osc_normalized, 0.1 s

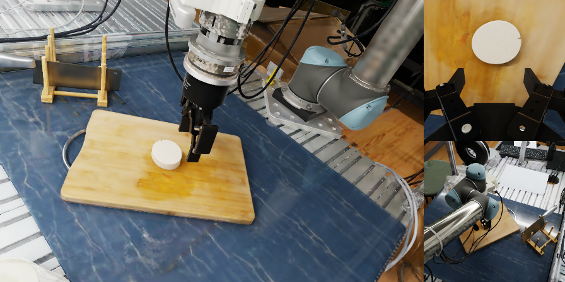R 490 21 63, 0 0 -100, -46 -89 0, 79. Camera 836 301 449, -65 -43 -63, -70 65 28

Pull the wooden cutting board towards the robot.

[0.125, -0.009, -0.002, 0.001, -0.001, 0.105, -1.00]
